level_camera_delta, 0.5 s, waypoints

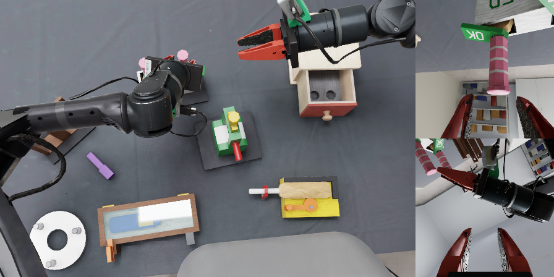R 68 575 286, -97 21 -10, -1 -48 -87, 34. L -52 691 320, 14 72 68, -98 2 19, 38. Camera 921, 0 98 22, 100 0 0

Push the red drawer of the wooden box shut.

R526596440544465476501 L497492501501499500499
